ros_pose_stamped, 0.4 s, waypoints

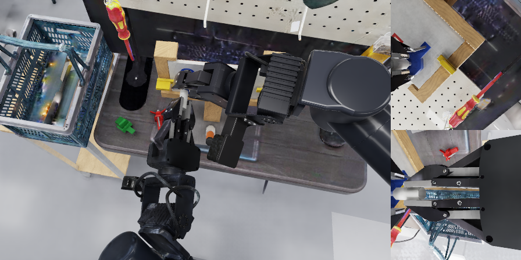R 506 120 301, 20 71 -67, -7 70 71, 38. L 464 122 295, 100 10 0, -7 70 71, 15. Camera 231 46 857, 32 7 -94, 21 -98 0
right_pose: {position: {x: 0.5056, y: 0.1199, z: 0.3011}, orientation: {x: 0.005, y: 0.915, z: 0.389, w: 0.107}}
right_gripper: {position: 0.0377}
left_pose: {position: {x: 0.4638, y: 0.1223, z: 0.2946}, orientation: {x: 0.239, y: 0.665, z: 0.304, w: 0.639}}
left_gripper: {position: 0.0150}

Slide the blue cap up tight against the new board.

right_pose: {position: {x: 0.5145, y: 0.1179, z: 0.3016}, orientation: {x: 0.008, y: 0.916, z: 0.386, w: 0.111}}
right_gripper: {position: 0.0262}
left_pose: {position: {x: 0.4638, y: 0.1210, z: 0.2960}, orientation: {x: 0.239, y: 0.664, z: 0.302, w: 0.640}}
left_gripper: {position: 0.0000}
